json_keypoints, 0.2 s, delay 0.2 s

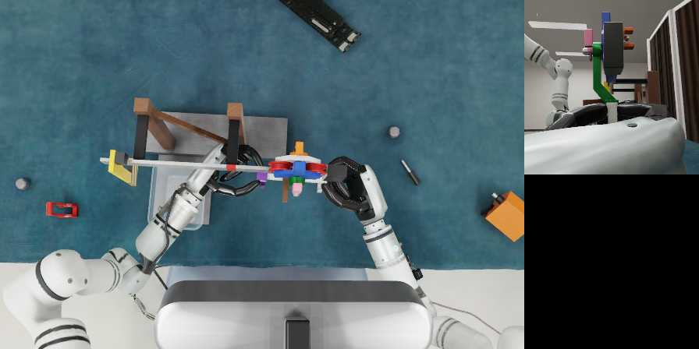R 384 -98 209, 6 86 50, 100 -7 -1, 10, tips 3 107 102, -9 117 134, -14 82 80, -29 82 69, -48 84 66. L 392 17 210, -24 -93 27, 97 -23 6, 18, tips -5 99 108, 14 115 135, 14 82 75, 29 81 63, 47 85 58. Camera 218 13 1135, 19 0 -98, 0 -100 0
{"right": {"points": [376.4, -201.8, 148.8, 369.0, -97.3, 209.1, 399.0, -99.4, 208.9], "thumb": [2.9, 106.9, 102.2], "index": [-9.2, 117.3, 134.4], "middle": [-13.7, 82.2, 80.0], "ring": [-29.1, 81.9, 68.7], "little": [-48.2, 84.3, 66.0]}, "left": {"points": [420.7, 129.1, 177.7, 411.0, 12.7, 211.1, 373.9, 21.3, 208.9], "thumb": [-5.2, 99.2, 107.6], "index": [13.6, 114.8, 135.5], "middle": [13.8, 82.1, 75.5], "ring": [28.8, 81.3, 63.5], "little": [46.8, 85.2, 58.2]}}

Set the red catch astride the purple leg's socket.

{"right": {"points": [375.4, -200.6, 148.3, 359.4, -95.4, 208.6, 406.5, -98.8, 208.4], "thumb": [2.2, 105.0, 106.6], "index": [-9.4, 121.5, 135.8], "middle": [-13.6, 82.2, 79.8]}, "left": {"points": [419.6, 127.5, 177.5, 418.3, 9.2, 211.6, 364.3, 21.9, 208.3], "thumb": [-4.4, 96.4, 112.0], "index": [13.6, 119.6, 137.1]}}
